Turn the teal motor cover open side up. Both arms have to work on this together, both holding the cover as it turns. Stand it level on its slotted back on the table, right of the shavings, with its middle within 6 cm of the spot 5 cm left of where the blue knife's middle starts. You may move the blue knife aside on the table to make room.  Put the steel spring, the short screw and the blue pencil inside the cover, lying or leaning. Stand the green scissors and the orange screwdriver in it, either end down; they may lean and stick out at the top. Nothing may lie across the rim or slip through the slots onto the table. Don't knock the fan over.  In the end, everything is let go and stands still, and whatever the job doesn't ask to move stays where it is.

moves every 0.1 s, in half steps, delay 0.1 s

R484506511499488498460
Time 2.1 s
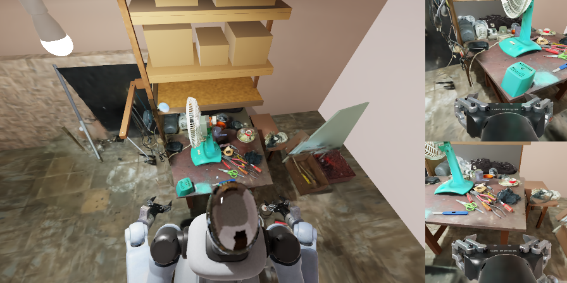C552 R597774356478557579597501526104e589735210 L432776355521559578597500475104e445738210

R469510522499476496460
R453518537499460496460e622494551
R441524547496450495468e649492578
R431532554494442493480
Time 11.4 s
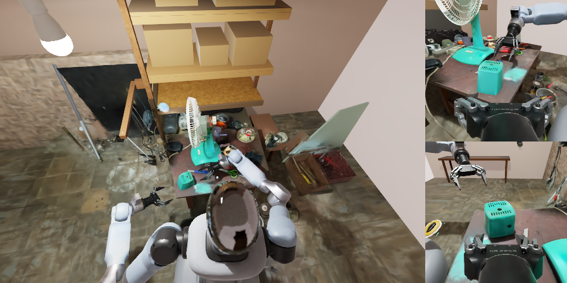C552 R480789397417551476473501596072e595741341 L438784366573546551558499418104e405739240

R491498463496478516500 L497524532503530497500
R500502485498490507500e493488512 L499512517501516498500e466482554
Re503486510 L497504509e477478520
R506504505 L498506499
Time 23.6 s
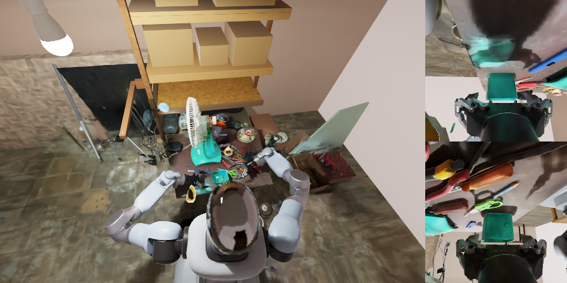C552 R539787402414541470533500406084e617712346 L501788391589542519479500598103e392734299

R576468525489530478460 L411452460500494500500
R571482522483550472460 L406448445499492502500
R553494517481562466468 L411448433499492502500
R548504506479566465484 L427454436501494502500
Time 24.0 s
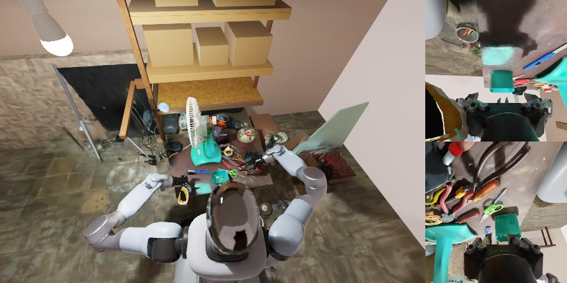C552 R554783410417555492502488401029e629696339 L483778383588542523474500597103e382718288

R543500506477566465494 L439466443501494502500
R542502506477568465500 L464480465
R543500510479568465500e534480446 L482494480
R543502506479566465500e518492470 L496498493
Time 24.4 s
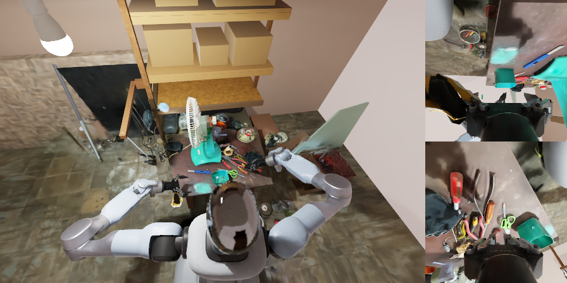C552 R566785415439577521447480418018e641686325 L473771374587542526471499596103e376698280

R541498513479568465500
R542502515479566465500
R544506516478566463500
R539524513482554468500e453464566
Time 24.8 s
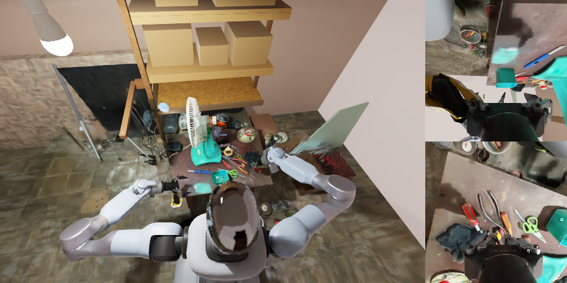C552 R577786418474592530410488458018e641684325 L472771373587542526471500596103e376697280

R539540511485544471500e449472567
R527548506493522483500
R514548504498506494500
R510532499
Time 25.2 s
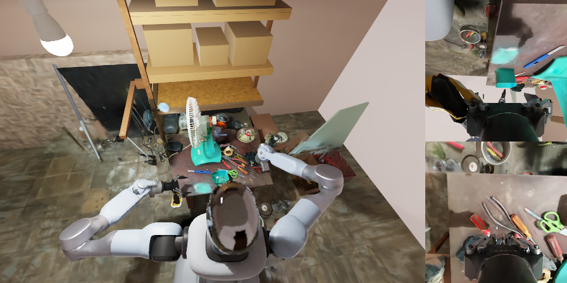C552 R581794420495596526402500482018e633680336 L472771373587542526471499596103e376697280

R504512499e493492506
Re497488503
hold
hold
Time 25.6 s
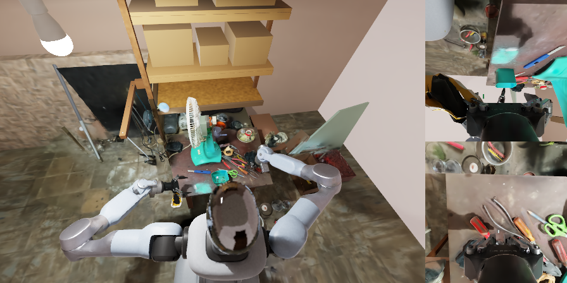C552 R582797420495597525402500482018e632680337 L472771373587542526471500596103e376697280

hold
R502512506500504500500
R501524510500508500500
R499536511500508500500
R500538513500508500500e476502524
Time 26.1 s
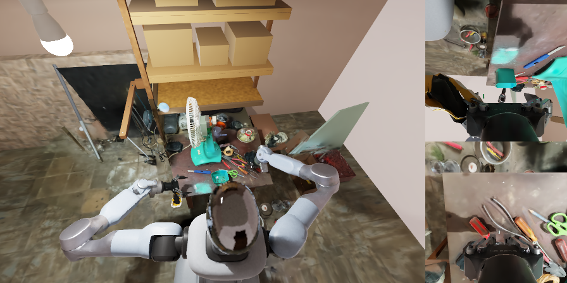C552 R582800421496597526401500486018e631682339 L472771373587542526471500596103e376697280

R501530510e477494521
R504518507
R506506505
hold
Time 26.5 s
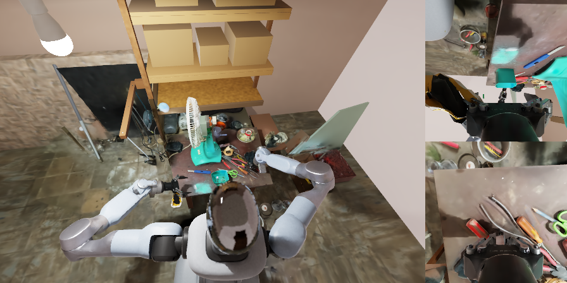C552 R582805423497597526401500489018e628682342 L472771373587542526471500596103e376697280

hold
R499504498
R499504498
R501504498
R501504498
R501504498
R501504498500500500483
R501502498500500500483
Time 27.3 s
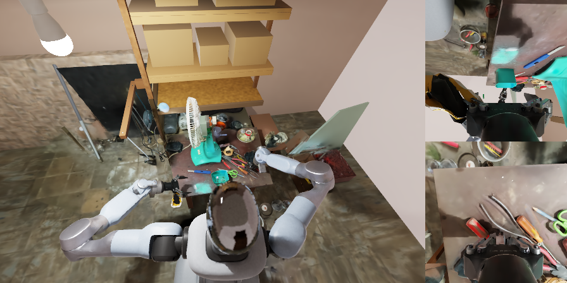C552 R582805423497597526401500489014e628682342 L472771373587542526471500596103e376697280

R501502498500500500491
hold
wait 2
R501482498
R501464498
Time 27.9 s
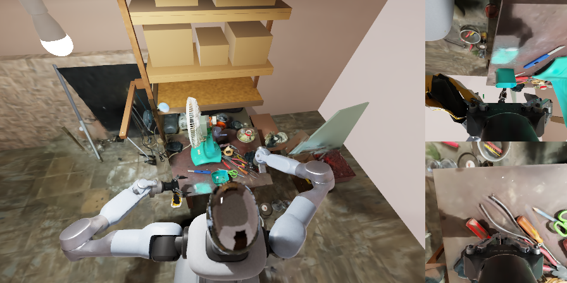C552 R582805422497597526401500489004e628681342 L472771373587542526471500596103e376697280

R484442501
R466432498501498502497e497456497
R433438485501494502497e487456506
R417450475502494499497
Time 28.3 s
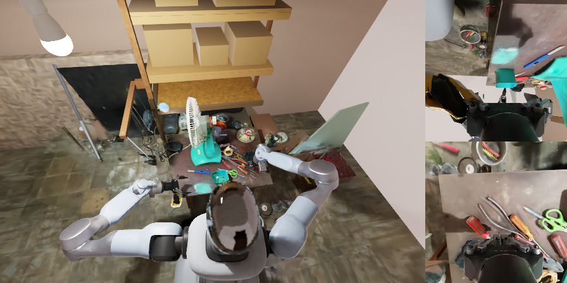C552 R579795420497597525401499489004e628676341 L472771373587542526471500596103e376697280

R395462463502494499497
R387462465502494501497
R382462462501492502497
R387464463502492501497
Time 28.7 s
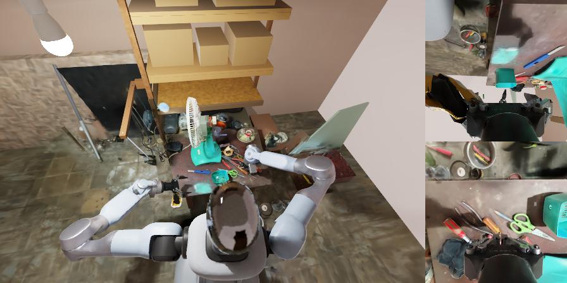C552 R560789412497597525401500486004e623671345 L472771373587542526471500596103e376697280

R387464463502492501497
R388466461501492502497
R389472464502494501497
R392478466502494501497e448510535
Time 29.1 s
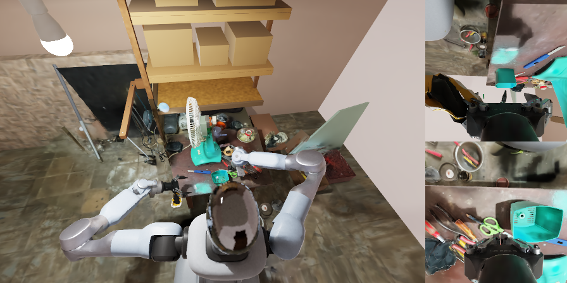C552 R538783404496597525402500482004e614669351 L472771373587542526471500596103e376697280

R412486470501494502497e458518527
R430494475
R464494490
R483494499
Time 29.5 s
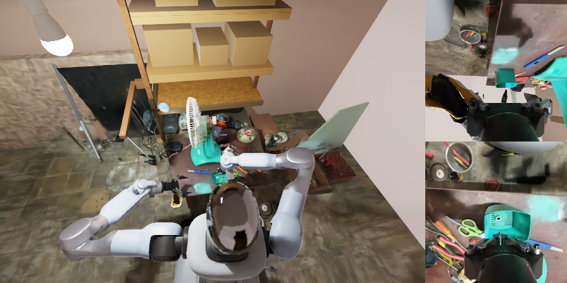C552 R524782399495597525402500480004e606671356 L472771373587542526471500596103e376697280

R495494506
R495494506
R495494506
R495494504
R497494503
R499496502
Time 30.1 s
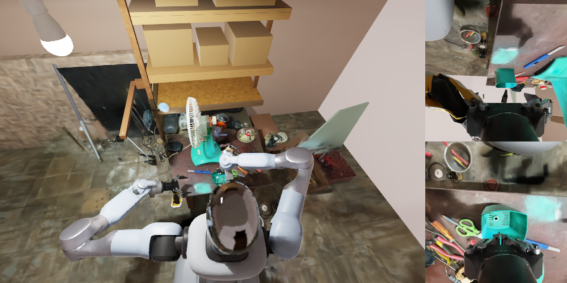C552 R522781398494597525402500479004e605671357 L472771373587542526471500596103e376697280

hold
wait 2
R499514504
R498528507
R498550509
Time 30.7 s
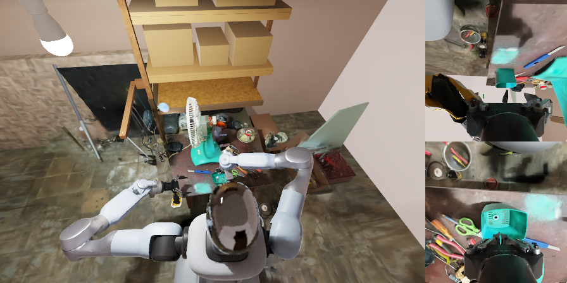C552 R522782399494597525402499479004e604672357 L472771373587542526471500596103e376697280

R502562512
R502566514
R502566514
R502556512e492548507
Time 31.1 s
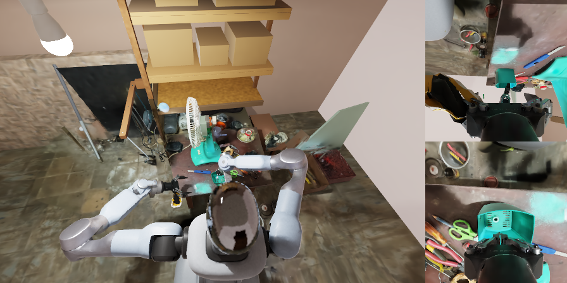C552 R521793402494597525402499479004e601678359 L472771373587542526471500596103e376697280

R503548510e495544506
R500532506
R497522505
R498512501
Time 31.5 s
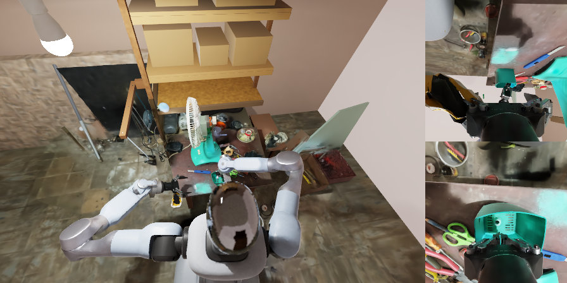C552 R521801404494597525402499480004e600684360 L472771373587542526471500596103e376697280

R501508498
R501504498
R501504498
R501504498
R501504498
hold
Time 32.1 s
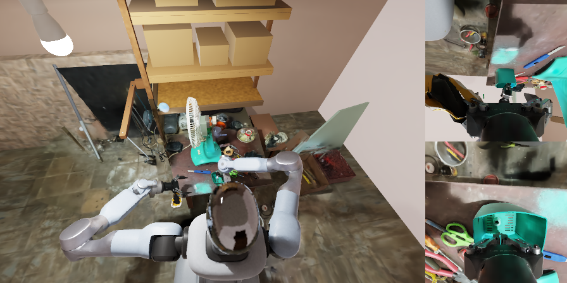C552 R521802404494597525402499480004e600685360 L472771373587542526471500596103e376697280

hold
R500500500500498500518
R500500500500498500518
R500500500500500500514
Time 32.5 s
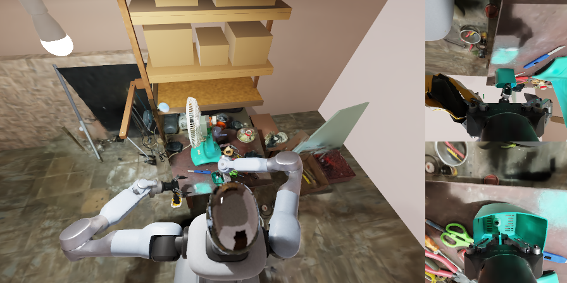C552 R521803404494597525402499479012e600685360 L472771373587542526471500596103e376697280

hold
hold
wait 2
R502478493
R502454487
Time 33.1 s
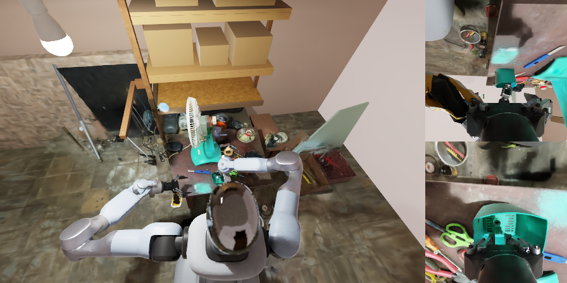C552 R521803404494597525402499479021e600685360 L472771373587542526471500596103e376697280

R503418482
R501398477
R505398482502490499500e539462478
R510408484500482500500e543470475
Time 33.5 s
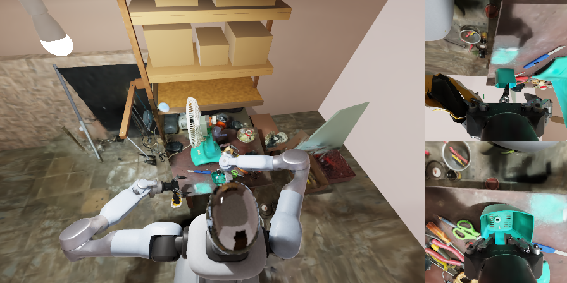C552 R523786400495597525402500478021e605676357 L472771373587542526471500596103e376697280

R522442504498464501500
R530468524498448499500
R546494536496440495500
R549502546496432495500
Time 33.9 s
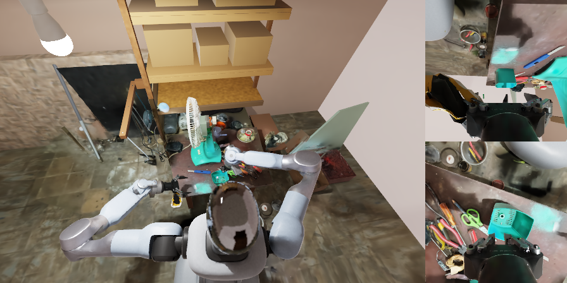C552 R527777401488597520415500448021e612671352 L472771373587542526471500596103e376697280

R561506549496430493500e436372494
R567506551495420491500e443414498
R573522549495424489500e446452508
R567536542493430490500e439474518
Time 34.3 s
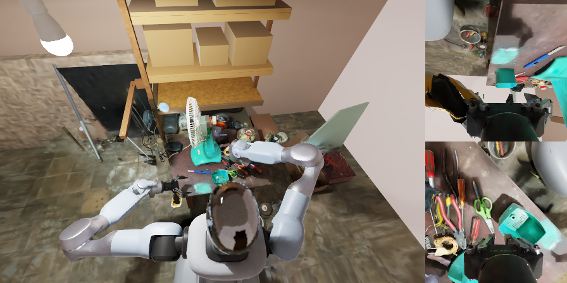C552 R532778409481597513443500418021e605657352 L472771373587542526471500596103e376697280

R548560529495456489500e441502526
R524572524498484492500
R499566504
R497552503
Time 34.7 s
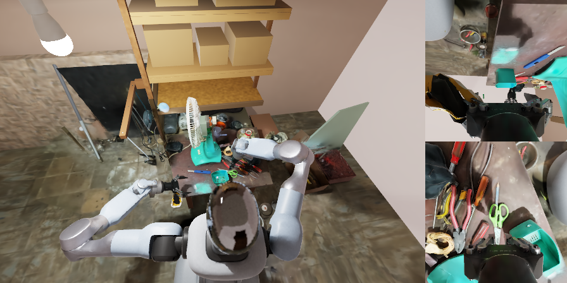C552 R538789414484599505467500405021e596657356 L472771373587542526471500596103e376697280

R497526505
R499510502e489498503
Re492490500
R503498503
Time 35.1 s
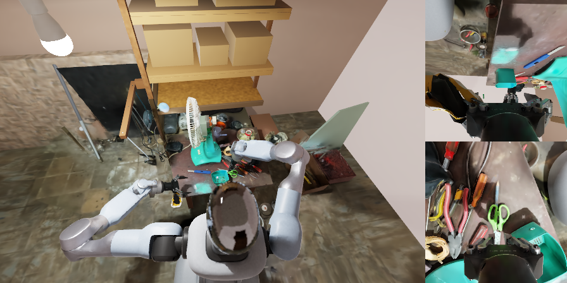C552 R538795414484599505467499405021e593660358 L472771373587542526471500596103e376697280

hold
hold
hold
R499516504504498507518
R500532506507496515518
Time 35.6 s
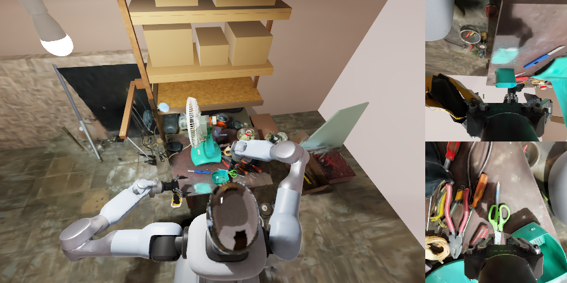C552 R538795415483598506468500405023e593661358 L472771373587542526471500596103e376697280

R499546498502498512512
R495550497500498506500
R494536500
R496522499
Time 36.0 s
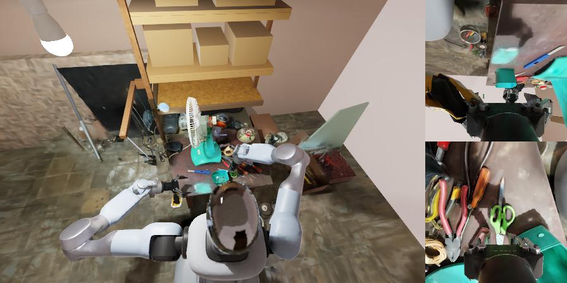C552 R537803416476597508469500405038e596666359 L472771373587542526471500596103e376697280

R496508501
R496504499
R498502499
R498502499
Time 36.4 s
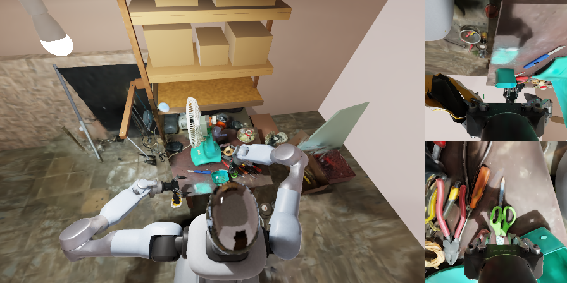C552 R537804416476597508470500405038e596668360 L472771373587542526471500596103e376697280

R497502497
R497502497
R497502497
R497502497
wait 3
R499502498500500500463
R499502498500500500463
R502502499500500500474
R502502499500500500475
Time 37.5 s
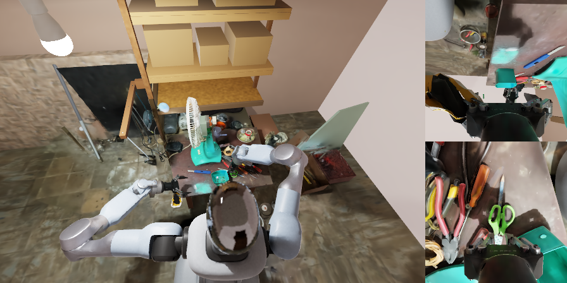C552 R536804416475597508470500405026e595668360 L472771373587542526471500596103e376697280

R504502499500502500475
R504502499
R504482499
R504462499
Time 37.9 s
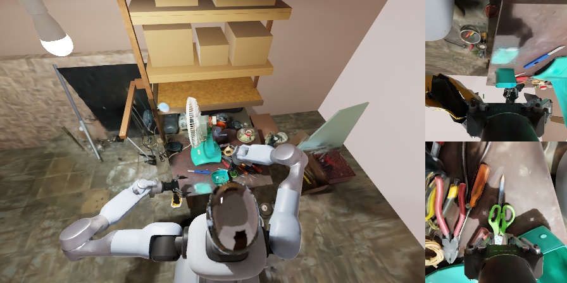C552 R536804416475597508470500405026e596668360 L472771373587542526471500596103e376697280

R499432504507508508490
R495416506513514517490
R491414497526524532490
R483416493536532543490
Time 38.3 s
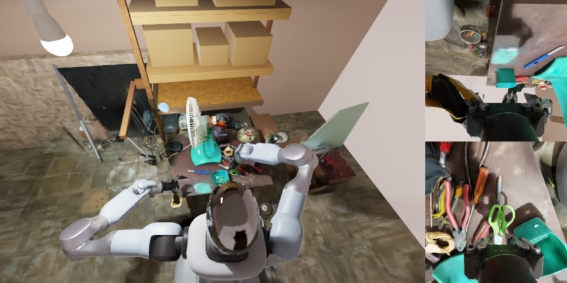C552 R536792417468593518462505408026e606662353 L472771373587542526471500596103e376697280

R482424476538536549490
R474422476540536551490
R472426471539538553490e593574428
R472432471539538553490e564588449
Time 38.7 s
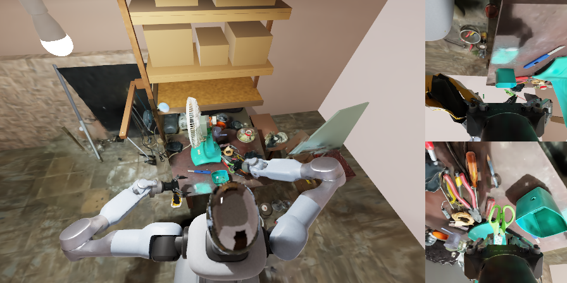C552 R533775417450566556435514425026e628668339 L472771373587542526471500596103e376697280

R456452459538536551490
R439470451538536549490
R436494448527526540490
R444508454517518530490e459628529
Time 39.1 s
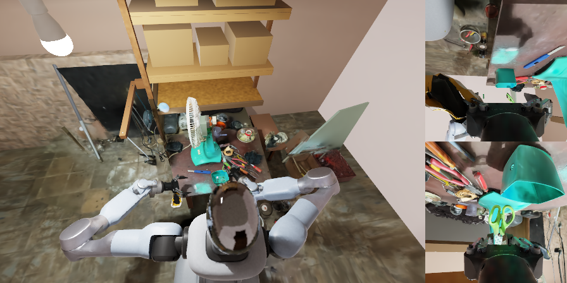C552 R527764413452529583415508448026e632685337 L472771373587542526471500596103e376697280

R473506481508512514490e484584503
R494510495499504504490
R505494509
R506496507
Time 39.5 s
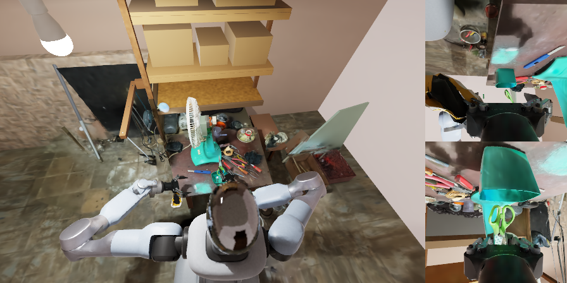C552 R519766406456517588411500455026e627702341 L472771373587542526471500596103e376697280

R506496507
R504496507
R504496505
R501498504
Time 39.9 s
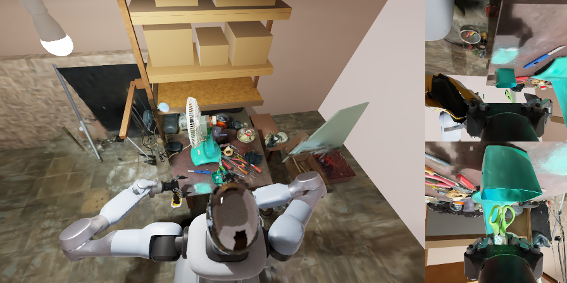C552 R519765407456517588411500455026e627701341 L472771373587542526471500596103e376697280

hold
hold
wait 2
R500516500
R498532501
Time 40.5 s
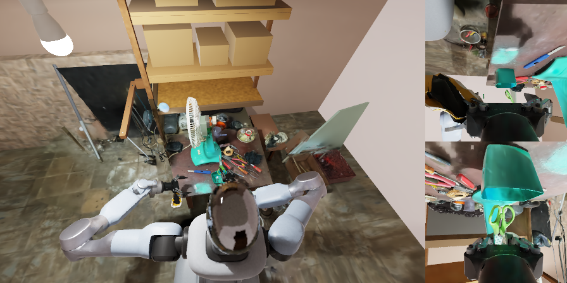C552 R519765407456517588411500455026e627701341 L472771373587542526471500596103e376697280

R498556501e499556484
R500572500e503570474
R507572502
R503560503
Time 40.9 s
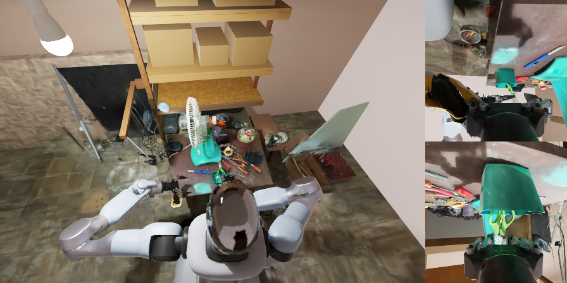C552 R519776407456517588411500455026e627711338 L472771373587542526471500596103e376697280

R499538502e502540479
R500528500e510540470
R506516500
R502506499
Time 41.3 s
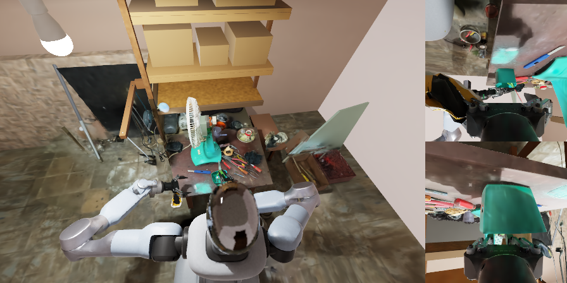C552 R519783408456517588411500455026e626718335 L472771373587542526471500596103e376697280

hold
hold
R502502499500498500514
R502502499500498500511
R502500501500500500509
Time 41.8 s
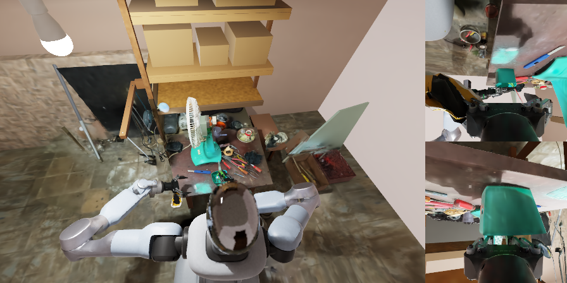C552 R519783408455517588411500455030e627719335 L472771373587542526471500596103e376697280

hold
hold
hold
hold
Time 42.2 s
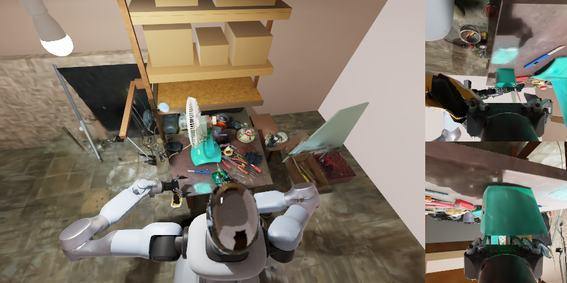C552 R519783408455517588411500455036e627718334 L472771373587542526471500596103e376697280

R506490484
R514478469
R531470457489498493500
R540466452479494487500e569444439
R550464466460490479500e580410426
